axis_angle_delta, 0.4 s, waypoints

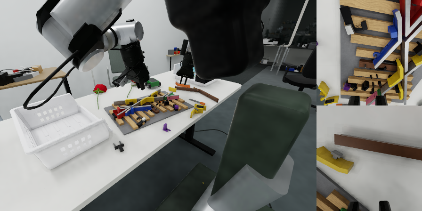R 296 -326 84, 14 12 -98, -80 -58 -18, 25. L 240 95 190, 0 -24 -97, 100 1 0, 19. Camera -295 509 447, 62 -62 -48, -70 -71 0

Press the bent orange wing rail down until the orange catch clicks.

right position: 1.4 -2.1 0.0; rotation: -0.22 -0.22 0.95 11.6; gripper: 2.5
left position: -0.1 0.3 0.0; rotation: -0.89 0.45 0.02 0.1; gripper: 2.0
